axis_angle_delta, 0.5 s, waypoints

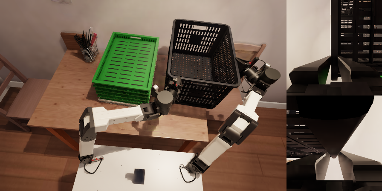R 479 -456 398, 86 52 3, -2 -3 100, 14. L 319 -156 398, 91 -40 2, 2 1 -100, 14. Camera -177 -16 1004, 54 3 -84, 8 -100 2

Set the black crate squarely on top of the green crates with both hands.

right position: 0.1 3.1 13.2; rotation: -0.42 -0.91 0.04 1.0; gripper: 0.0
left position: 0.3 3.0 13.1; rotation: 0.71 -0.71 0.01 1.3; gripper: 0.0
